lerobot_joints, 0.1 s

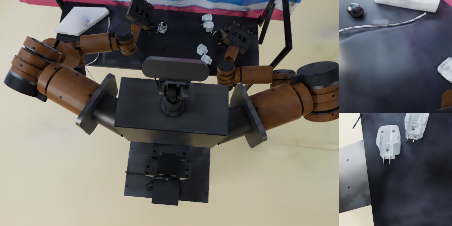R joints 128 -86 15 79 -31 -107 -59, 481 -240 71, 3 48 -88, -50 77 40, 5, tips -95 -83 139, -80 -90 135, -52 -99 131, -37 -90 43, -19 -109 36. L joints -110 -84 145 -94 -119 -73 130, 576 225 58, 6 34 -94, 91 38 19, 71, tips -95 69 153, -116 141 153, -93 162 153, -36 90 44, -19 109 34. Camera -296 -2 1281, 27 1 -96, 8 -100 1
{"right_j1.pos": 128.2, "right_j2.pos": -85.6, "right_j3.pos": 14.8, "right_j4.pos": 78.6, "right_j5.pos": -30.6, "right_j6.pos": -107.1, "right_j7.pos": -59.4, "right_grip.pos": 3, "right_thumb_x.pos": -95.4, "right_thumb_y.pos": -83.5, "right_thumb_z.pos": 138.6, "right_index_x.pos": -79.9, "right_index_y.pos": -90.3, "right_index_z.pos": 135.5, "right_middle_x.pos": -51.7, "right_middle_y.pos": -99.3, "right_middle_z.pos": 130.6, "right_ring_x.pos": -36.9, "right_ring_y.pos": -90.1, "right_ring_z.pos": 43.2, "right_little_x.pos": -18.7, "right_little_y.pos": -109.0, "right_little_z.pos": 35.7, "left_j1.pos": -109.7, "left_j2.pos": -84.3, "left_j3.pos": 144.6, "left_j4.pos": -93.6, "left_j5.pos": -119.3, "left_j6.pos": -72.9, "left_j7.pos": 129.9, "left_grip.pos": 47, "left_thumb_x.pos": -94.8, "left_thumb_y.pos": 69.1, "left_thumb_z.pos": 153.1, "left_index_x.pos": -116.1, "left_index_y.pos": 141.3, "left_index_z.pos": 153.5, "left_middle_x.pos": -92.7, "left_middle_y.pos": 161.8, "left_middle_z.pos": 152.6, "left_ring_x.pos": -36.3, "left_ring_y.pos": 90.1, "left_ring_z.pos": 43.7, "left_little_x.pos": -18.8, "left_little_y.pos": 109.4, "left_little_z.pos": 34.1}

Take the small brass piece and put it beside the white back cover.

{"right_j1.pos": 128.1, "right_j2.pos": -86.2, "right_j3.pos": 17.1, "right_j4.pos": 78.7, "right_j5.pos": -29.1, "right_j6.pos": -105.4, "right_j7.pos": -56.6, "right_grip.pos": 3, "right_thumb_x.pos": -95.3, "right_thumb_y.pos": -83.5, "right_thumb_z.pos": 138.6, "right_index_x.pos": -80.2, "right_index_y.pos": -90.6, "right_index_z.pos": 135.6, "right_middle_x.pos": -52.2, "right_middle_y.pos": -100.1, "right_middle_z.pos": 131.1, "right_ring_x.pos": -37.1, "right_ring_y.pos": -90.2, "right_ring_z.pos": 43.0, "right_little_x.pos": -18.7, "right_little_y.pos": -109.0, "right_little_z.pos": 35.8, "left_j1.pos": -108.3, "left_j2.pos": -83.8, "left_j3.pos": 146.1, "left_j4.pos": -93.9, "left_j5.pos": -115.8, "left_j6.pos": -71.2, "left_j7.pos": 127.3, "left_grip.pos": 45, "left_thumb_x.pos": -94.8, "left_thumb_y.pos": 69.1, "left_thumb_z.pos": 153.1, "left_index_x.pos": -115.3, "left_index_y.pos": 140.3, "left_index_z.pos": 153.6, "left_middle_x.pos": -91.7, "left_middle_y.pos": 160.4, "left_middle_z.pos": 152.8, "left_ring_x.pos": -36.6, "left_ring_y.pos": 90.5, "left_ring_z.pos": 43.3, "left_little_x.pos": -18.9, "left_little_y.pos": 109.6, "left_little_z.pos": 34.1}
